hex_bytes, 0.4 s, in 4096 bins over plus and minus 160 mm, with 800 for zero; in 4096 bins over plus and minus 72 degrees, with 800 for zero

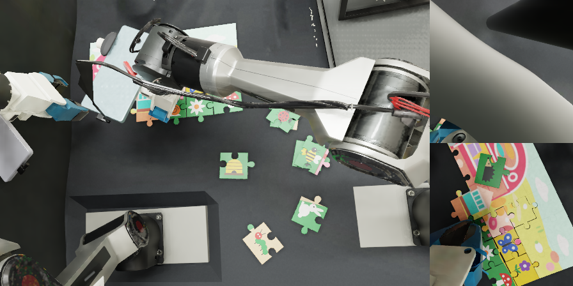R -207 681 228, -31 94 13, 41 1 91, 0. L -378 627 233, -7 97 24, -62 -23 75, 46. Camera 703, -16 96 21, 99 16 0

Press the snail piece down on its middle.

7857F78A08007C880DFFF800800800800800800A89
